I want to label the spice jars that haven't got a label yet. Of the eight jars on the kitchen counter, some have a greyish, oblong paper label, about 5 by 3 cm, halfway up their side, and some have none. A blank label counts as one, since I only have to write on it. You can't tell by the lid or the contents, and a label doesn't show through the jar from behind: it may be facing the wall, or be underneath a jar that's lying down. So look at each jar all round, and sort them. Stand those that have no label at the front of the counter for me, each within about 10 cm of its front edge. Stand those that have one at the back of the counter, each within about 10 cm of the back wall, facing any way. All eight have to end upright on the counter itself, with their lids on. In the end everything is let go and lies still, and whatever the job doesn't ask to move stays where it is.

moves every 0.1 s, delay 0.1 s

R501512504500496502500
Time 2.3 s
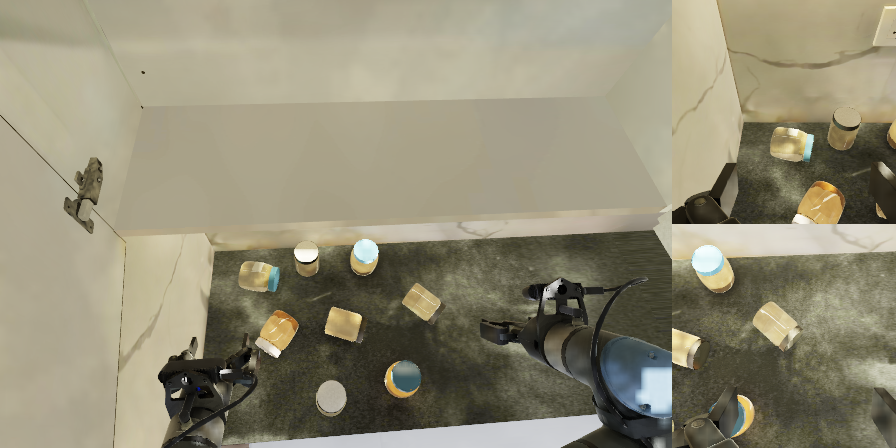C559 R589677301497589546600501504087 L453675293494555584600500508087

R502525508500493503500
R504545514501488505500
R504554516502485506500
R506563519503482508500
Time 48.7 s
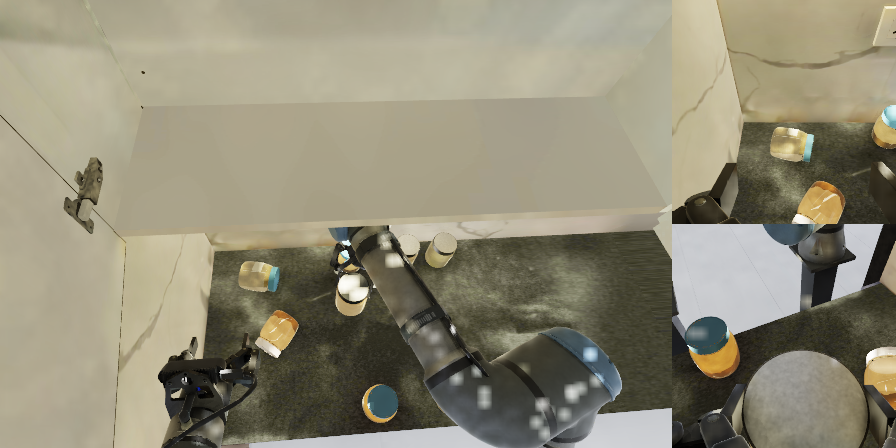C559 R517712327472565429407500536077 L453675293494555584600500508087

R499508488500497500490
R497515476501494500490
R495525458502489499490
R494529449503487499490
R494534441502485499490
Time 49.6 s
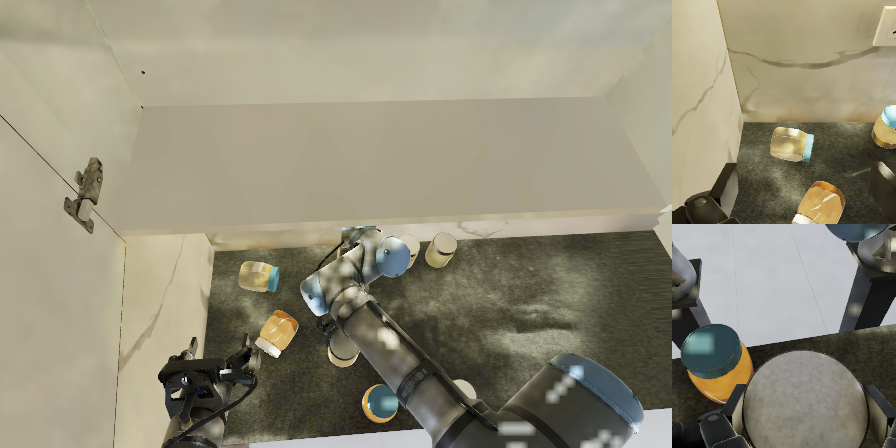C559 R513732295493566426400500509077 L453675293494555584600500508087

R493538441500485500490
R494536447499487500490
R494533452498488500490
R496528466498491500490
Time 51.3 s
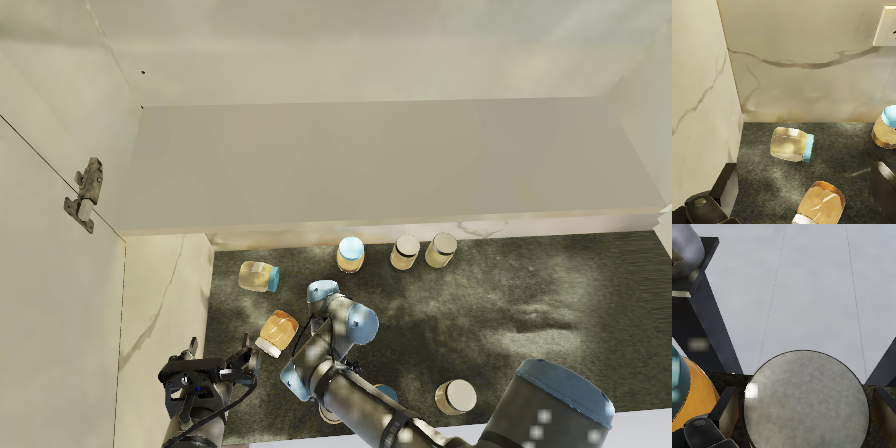C559 R509755267512565425401500484087 L453675293494555584600500508087

R487486539508511496500
R482493548514520492500
R477500555518529491500
R476500556518530492500
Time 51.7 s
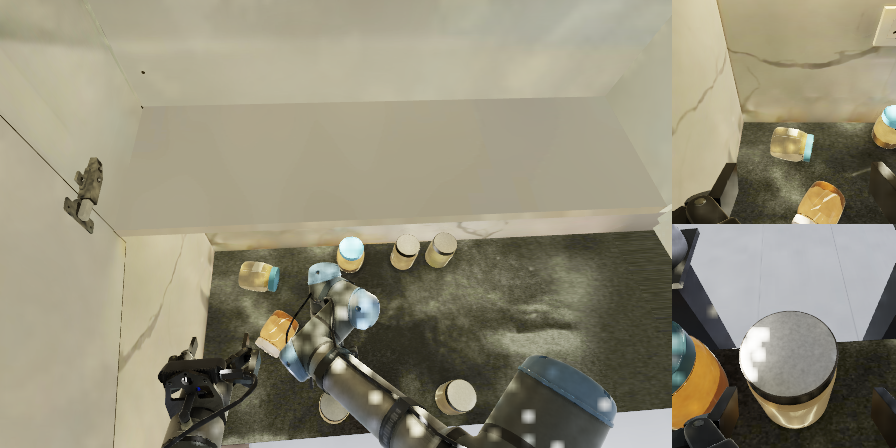C559 R503752283503574433401509506087 L453675293494555584600500508087

R476502556516532494500
R476501556515533494500
R476502556513535497500
R476502555511536498500
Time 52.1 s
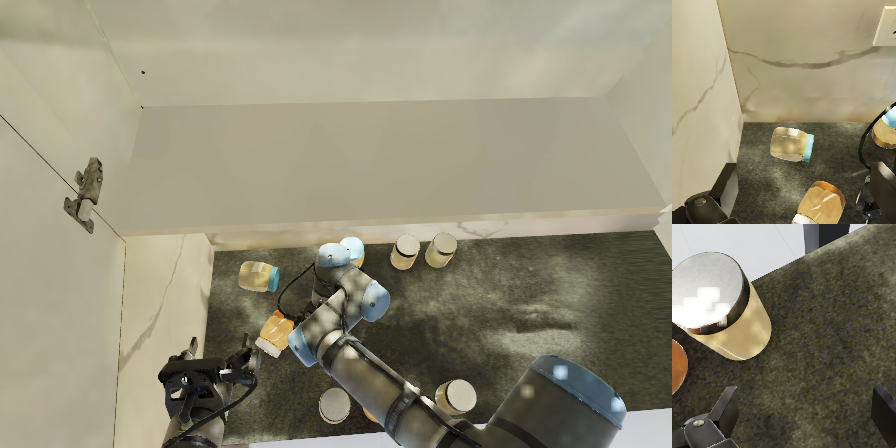C559 R496753301486585449410511543087 L453675293494555584600500508087

R477502555509536501500
R477503554507536502500
R477504554506536504500
R477504554504536506500
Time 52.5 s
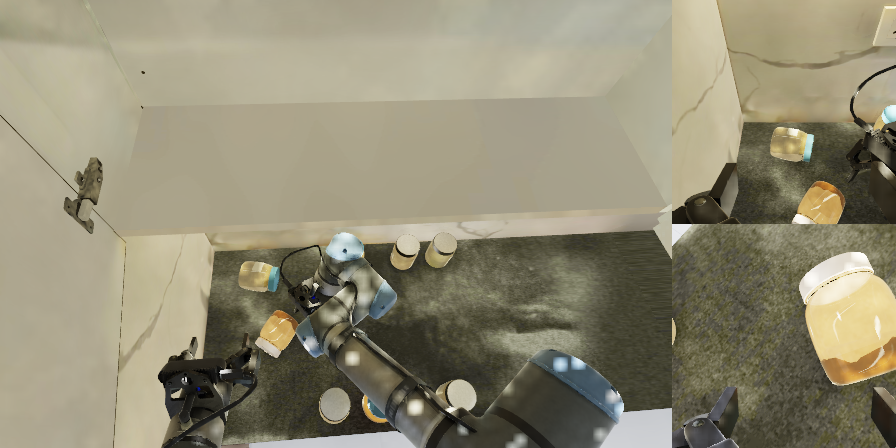C559 R486754324465590473443502582087 L453675293494555584600500508087

R477504554502536508500
R477503554500536510500
R477503553498535512500
R477502553498534514500
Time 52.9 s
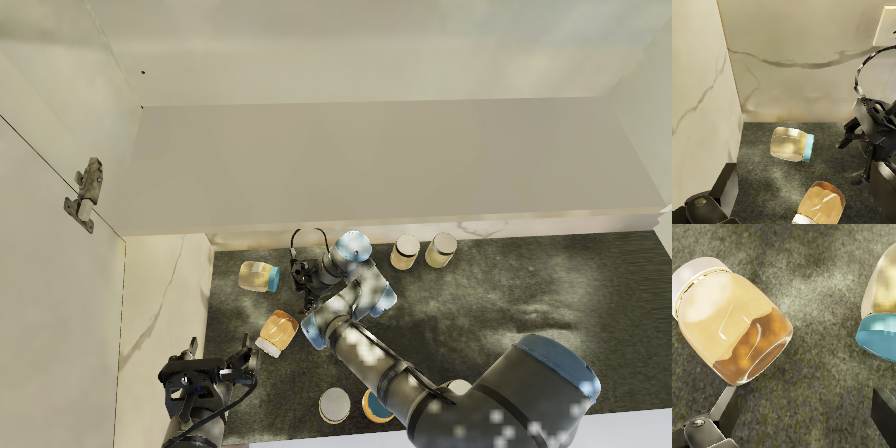C559 R479755341449586492480497598087 L453675293494555584600500508087

R480502544497527512500
R484501535497521511500
R492500520498511506500
R497500508500505503500
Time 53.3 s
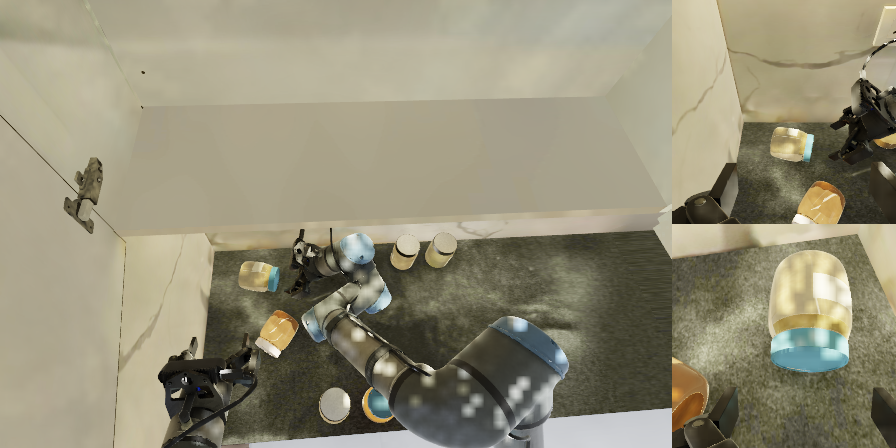C559 R472756357436577509515500599087 L453675293494555584600500508087

hold
hold
hold
hold
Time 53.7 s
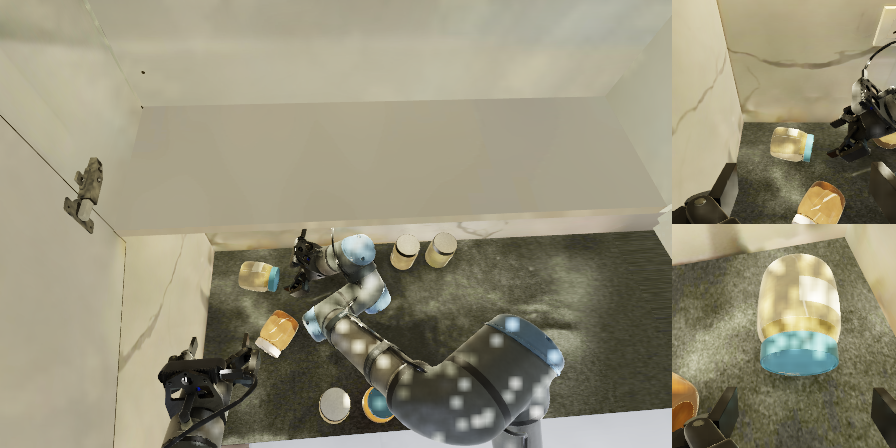C559 R472756357436577510515500599087 L453675293494555584600500508087

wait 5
R492508502
R484516503
R475528504
R473532503
R476530503
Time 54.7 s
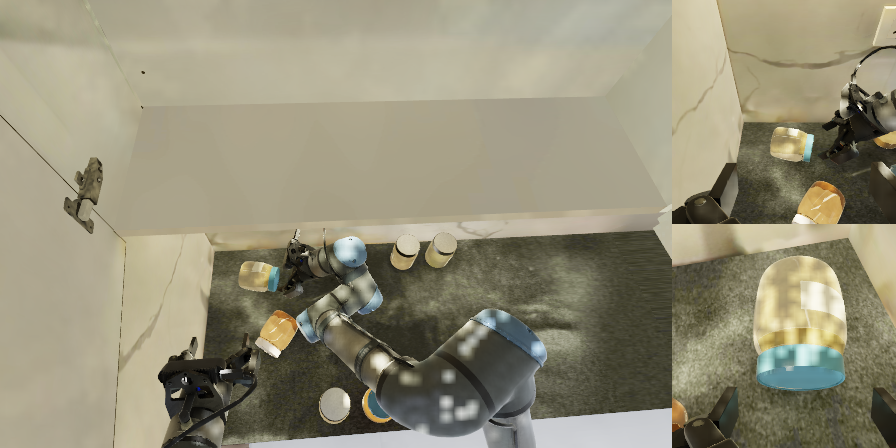C559 R466762358436576510515499599087 L453675293494555584600500508087

R482524503
R488517502
R491513502
R495508501
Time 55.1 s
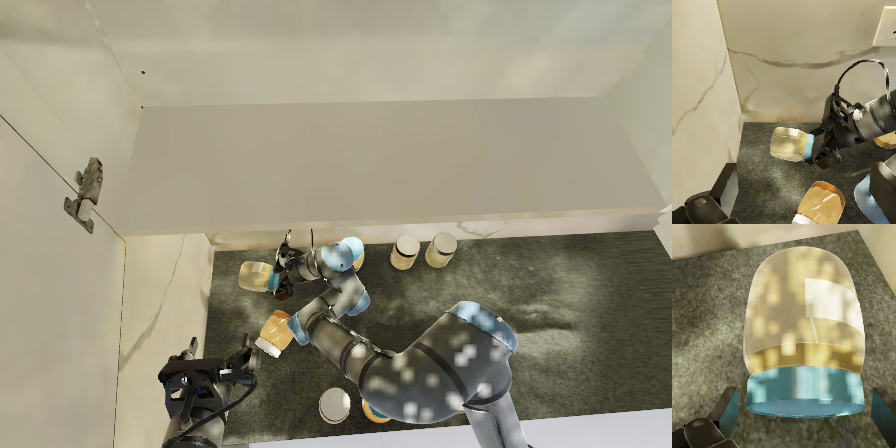C559 R460769359436576510515499599087 L453675293494555584600500508087

R497505501
R500502500499500500469
R501501500499500500469
R502501499499500500471
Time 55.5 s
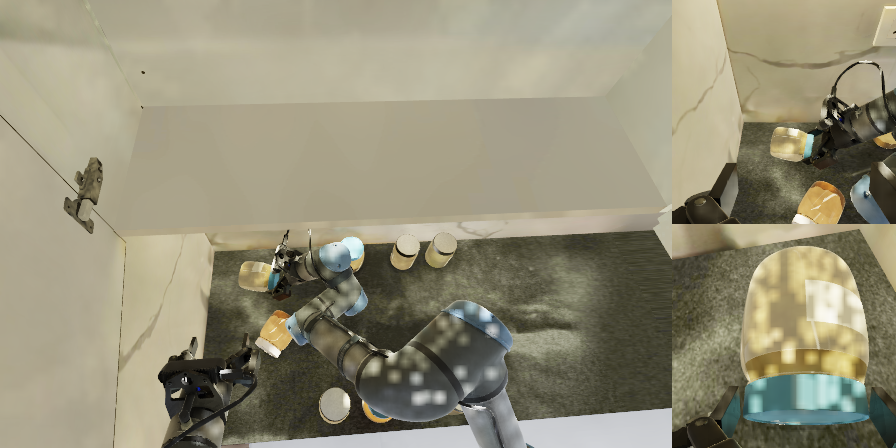C559 R459770359436576510515500599077 L453675293494555584600500508087

R502501500500500500480
R501490500501499499480
R501480501502499499480
R500469505515489496490
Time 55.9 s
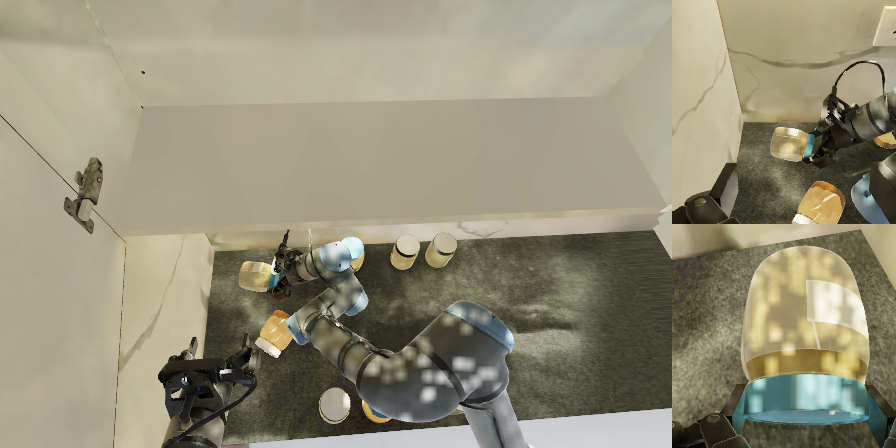C559 R459768359437577510514499599077 L453675293494555584600500508087

R497466509527479494490
R496471512539468489490
R496478514542466487490
R496485514543465484490
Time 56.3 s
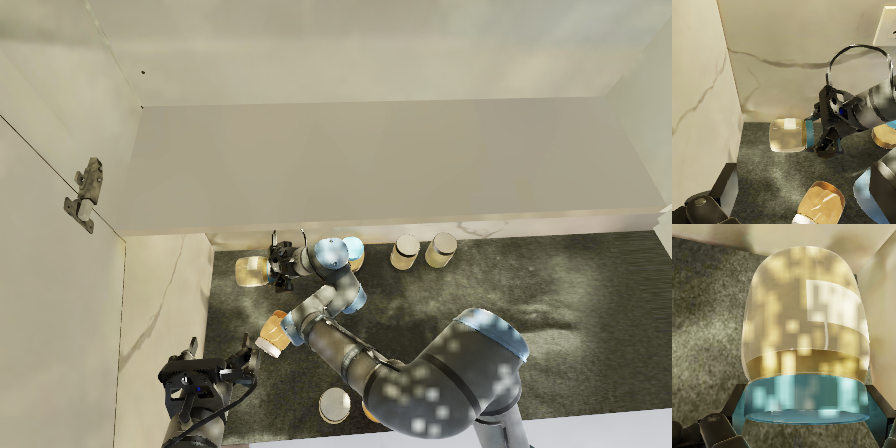C559 R458758362440577520486465593077 L453675293494555584600500508087

R497488514542466483490
R497492511534472484490
R498494509527477487490
R498497504514488493490
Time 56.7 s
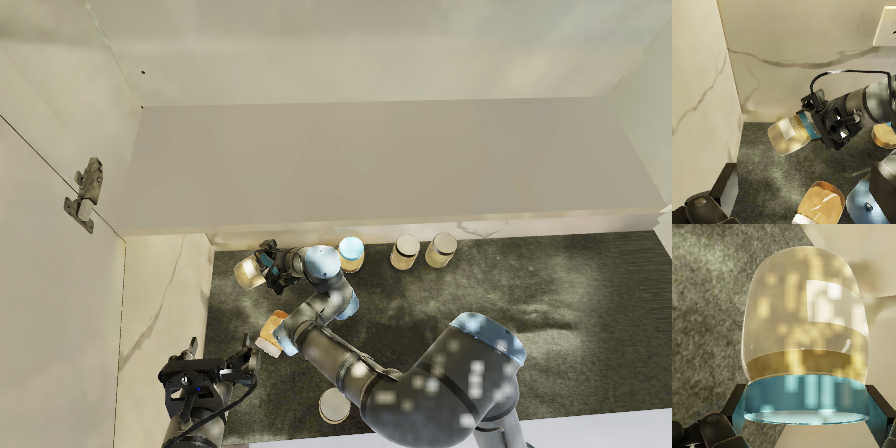C559 R457754367445576535445436553077 L453675293494555584600500508087

R499498502506495497490
hold
hold
hold
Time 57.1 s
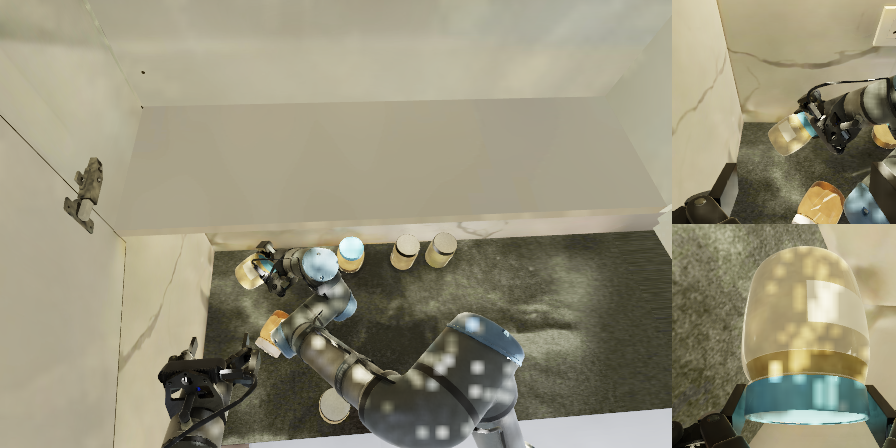C559 R457753368446575537438434543077 L453675293494555584600500508087

hold
R499498503508493495490
R499497505516486490490
R498495510528476482490
R498494512534472478490
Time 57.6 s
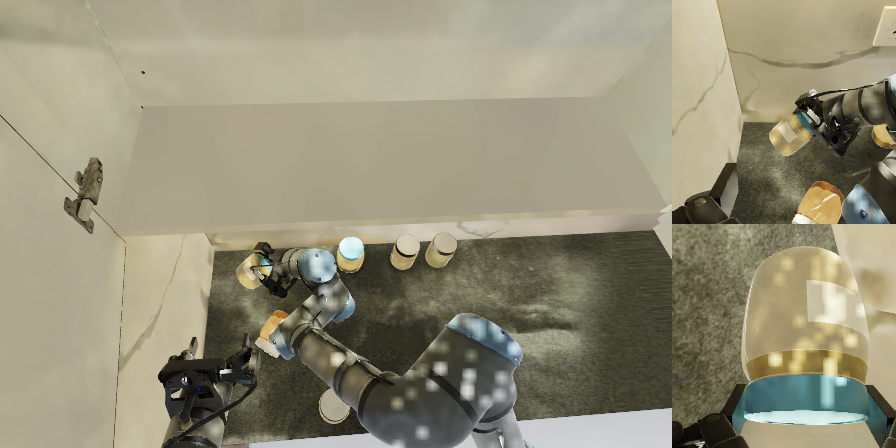C559 R456752369448575541429435527077 L453675293494555584600500508087

R497495513539468472490
R497498513539467470490
R497501512535470470490
R498504511531474472490
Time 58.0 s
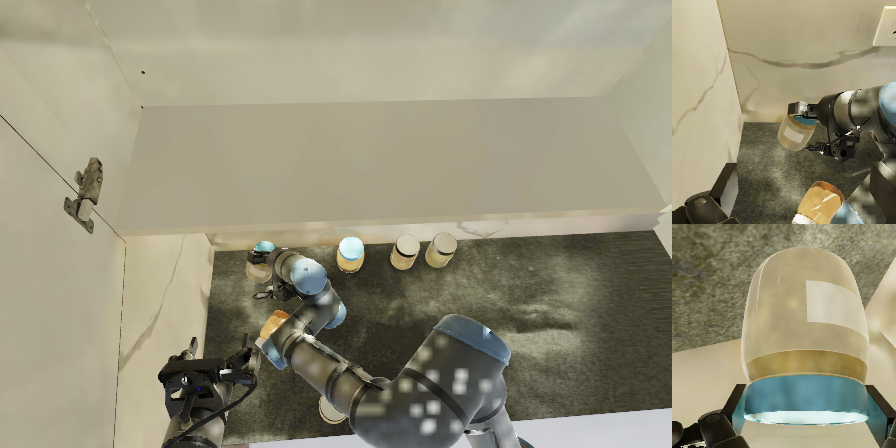C559 R455749374453569556412465469077 L453675293494555584600500508087

R499509508522483479490
R499512506515488485490
R500515503506495493490
R500515501503497497490
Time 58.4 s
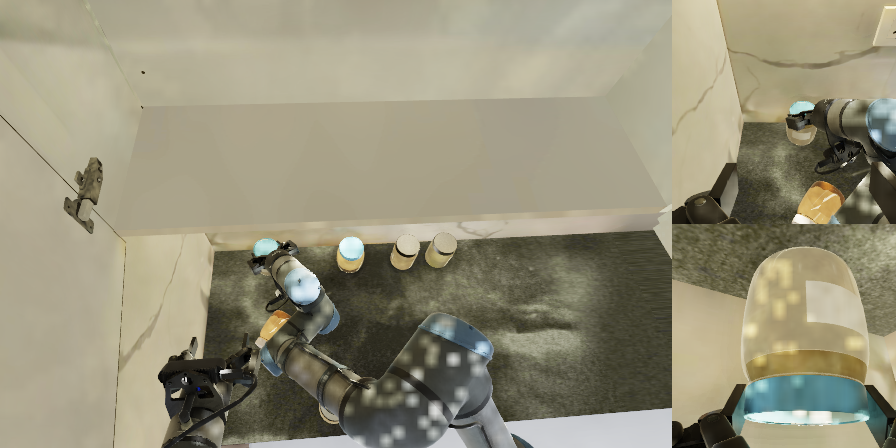C559 R455752377457564564417500444077 L453675293494555584600500508087

R500511500
R500508500
R501506499499500499514
R501505500500500499511
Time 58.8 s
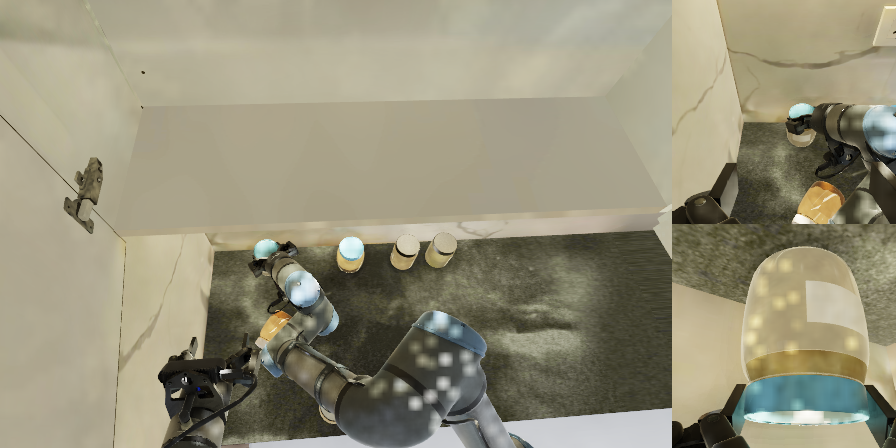C559 R454755377457564564417500444077 L453675293494555584600500508087

R501504500500500499511
R500503500
R500504499
R500504499
